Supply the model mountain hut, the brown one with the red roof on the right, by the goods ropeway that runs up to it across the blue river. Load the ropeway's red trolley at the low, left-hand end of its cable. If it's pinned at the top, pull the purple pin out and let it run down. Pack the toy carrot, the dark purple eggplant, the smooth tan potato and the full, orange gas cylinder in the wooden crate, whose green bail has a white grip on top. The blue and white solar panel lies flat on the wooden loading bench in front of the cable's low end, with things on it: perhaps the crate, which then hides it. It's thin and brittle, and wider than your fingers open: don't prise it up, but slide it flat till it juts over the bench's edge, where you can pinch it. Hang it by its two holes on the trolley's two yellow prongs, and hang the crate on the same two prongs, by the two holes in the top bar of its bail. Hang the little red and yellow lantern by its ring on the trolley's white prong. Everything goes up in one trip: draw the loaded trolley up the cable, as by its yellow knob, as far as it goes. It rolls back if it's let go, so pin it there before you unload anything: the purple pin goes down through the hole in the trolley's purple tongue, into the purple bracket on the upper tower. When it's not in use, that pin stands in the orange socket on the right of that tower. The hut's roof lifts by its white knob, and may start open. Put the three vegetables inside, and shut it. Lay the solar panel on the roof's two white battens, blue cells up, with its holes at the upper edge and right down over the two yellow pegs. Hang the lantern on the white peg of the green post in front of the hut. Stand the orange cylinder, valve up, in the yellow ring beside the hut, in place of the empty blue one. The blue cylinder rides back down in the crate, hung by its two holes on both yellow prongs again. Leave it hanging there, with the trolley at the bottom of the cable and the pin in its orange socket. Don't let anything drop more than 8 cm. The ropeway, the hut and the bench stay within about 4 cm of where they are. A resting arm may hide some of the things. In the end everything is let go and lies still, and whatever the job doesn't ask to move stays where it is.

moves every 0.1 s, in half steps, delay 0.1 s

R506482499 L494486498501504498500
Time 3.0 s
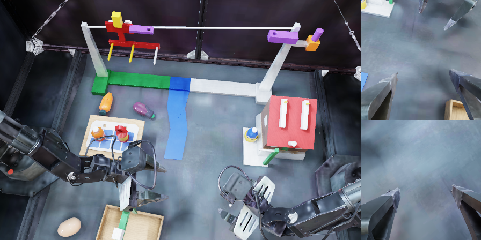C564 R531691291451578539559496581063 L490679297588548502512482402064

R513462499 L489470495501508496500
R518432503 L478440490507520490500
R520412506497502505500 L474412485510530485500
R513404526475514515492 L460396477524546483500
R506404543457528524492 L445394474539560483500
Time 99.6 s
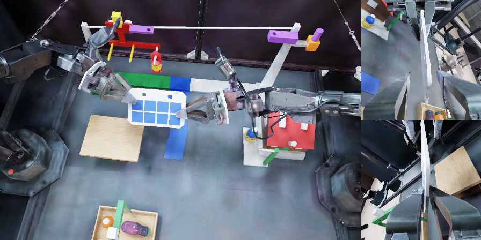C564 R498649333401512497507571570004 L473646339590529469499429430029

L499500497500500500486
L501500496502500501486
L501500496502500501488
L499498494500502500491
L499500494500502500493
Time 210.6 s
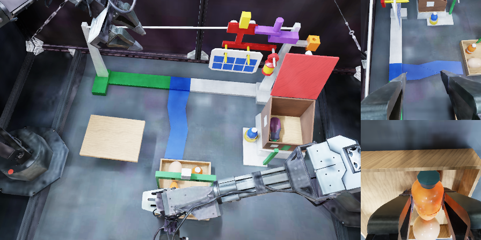C564 R497709288501599515400500509026 L476628369577564495495498400041

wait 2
R499484497
R500468493
R499440487
R493414478
R489392453
R486380432498498506490
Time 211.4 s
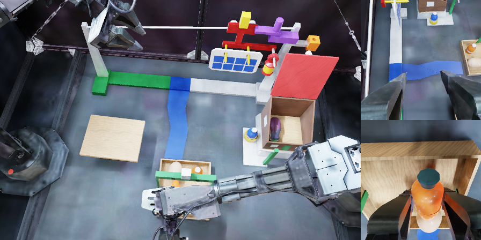C564 R498703288504599516401503510026 L476628369577564495495498400041

R496362424499496509490
R506346429496494512490
R524334465495490518490
R539330500494488523490
R563346536498484520490
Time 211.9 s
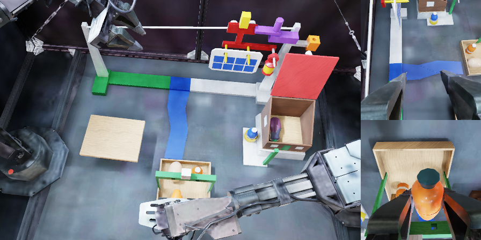C564 R499676277499599515400498506026 L476628369577564495495498400041

R580368553500482517490
R601414572503482507490
R612450585507484497490
R619492588508486488490
R622518587508488481490
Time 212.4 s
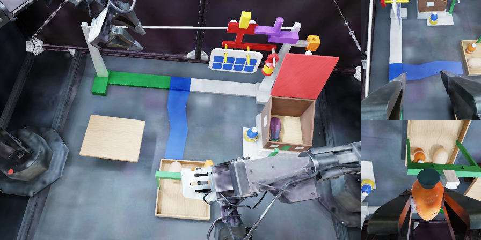C564 R517657288492598516400493493026 L476628369577564495495498400041

R622530587508490481490
R622536587505490482490
R622536587505494482490
R622538587503498482490
R623540585503506482490
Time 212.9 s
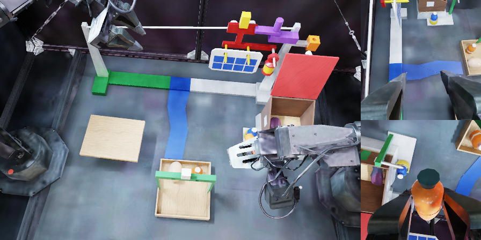C564 R547663308505598520402508485026 L476628369577564495495498400041

R623542585501510484490
R623542585500518483490
R623544585497524483490
R613548576495534482490
R601550568494538484490
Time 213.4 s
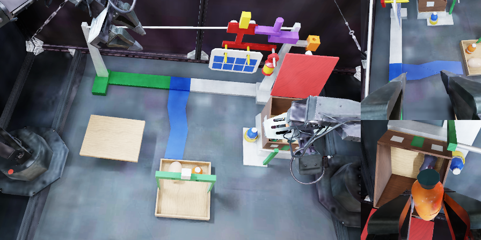C564 R574672327519597518402519497026 L476628369577564495495498400041

R569562545496526488490
R541574526497512493490
R516580509496502495490
R508580503
R504570501
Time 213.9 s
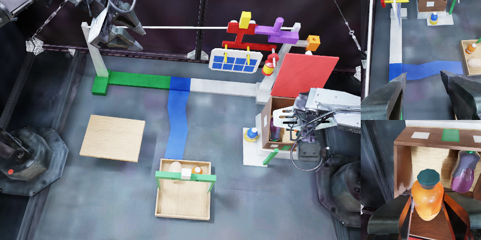C564 R584685335525596513403523511026 L476628369577564495495498400041

R506560499
R506550499
R506544499
R506530499
R507518497
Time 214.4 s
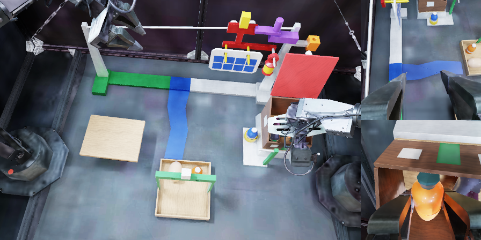C564 R584695335525596513403523511026 L476628369577564495495498400041

R506510499499500494516
R506510499499500494516
R506510499499500494511
R506508499
R507508497
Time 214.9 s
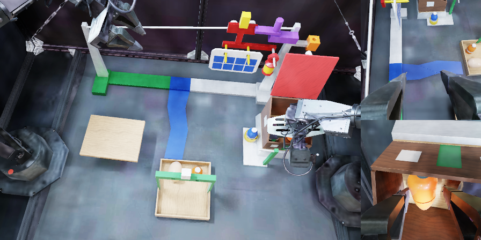C564 R585696335525596513404524511040 L476628369577564495495498400041

R505508496
R507508497
R507508497
R507508497
R505508496
R504508498
R504506498
R504506498
R507508497
R507508497
R504506498
R504506498
R504506498
R504506498
R504506498
R504506498
R504506498
R504506498
R504506498
R504506498
R504506498
R504506498
R503504499
R503504499
R503504499
R503504499
R504486498
R501464498
